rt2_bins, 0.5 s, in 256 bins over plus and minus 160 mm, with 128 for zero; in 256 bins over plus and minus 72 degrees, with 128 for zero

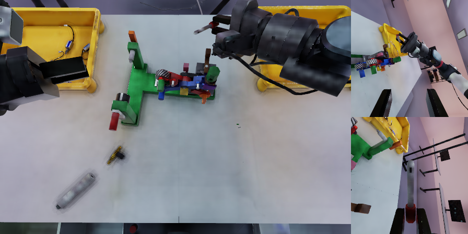R 484 -91 231, 58 73 -37, 49 5 87, 13. L 309 158 323, 37 -90 -22, -31 -34 89, 45. Camera 143 3 602, 29 0 -96, 1 -100 0

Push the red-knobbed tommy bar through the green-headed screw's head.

0 114 113 100 92 127 165 255 128 128 128 128 128 128 0
